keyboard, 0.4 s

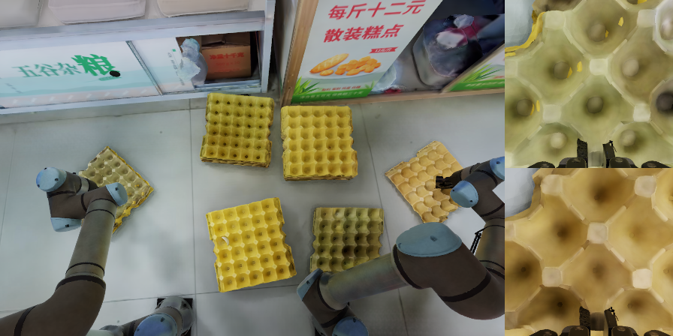R 782 1137 214, 0 100 0, -97 0 23, 13. L -613 1121 176, 0 100 0, -100 0 -8, 13. Camera 1177, 0 97 25, 100 0 0

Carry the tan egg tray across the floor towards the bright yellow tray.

R> x13 L> a84 r1 w54 q14 x13
